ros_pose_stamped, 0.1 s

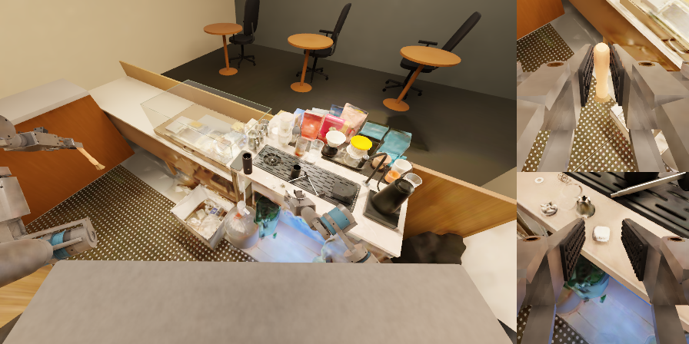R 516 -157 41, 76 8 -64, 10 -99 0, 34. L 579 751 282, 66 24 -71, 34 -94 1, 15. Base. Camera 55 1 781, 62 0 -78, 1 -100 0
right_pose: {position: {x: 0.5158, y: -0.1572, z: 0.0413}, orientation: {x: -0.905, y: -0.045, z: -0.423, w: 0.023}}
right_gripper: {position: 0.0339}
left_pose: {position: {x: 0.5795, y: 0.7511, z: 0.2822}, orientation: {x: -0.911, y: -0.161, z: -0.375, w: 0.063}}
left_gripper: {position: 0.0149}
base: {forward: 0.0000, left: 0.0000, turn_left: 0.000}

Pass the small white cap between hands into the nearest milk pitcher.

right_pose: {position: {x: 0.5174, y: -0.1561, z: 0.0394}, orientation: {x: -0.904, y: -0.039, z: -0.425, w: 0.020}}
right_gripper: {position: 0.0349}
left_pose: {position: {x: 0.5795, y: 0.7509, z: 0.2822}, orientation: {x: -0.911, y: -0.162, z: -0.374, w: 0.063}}
left_gripper: {position: 0.0000}
base: {forward: 0.0000, left: -0.0001, turn_left: 0.000}
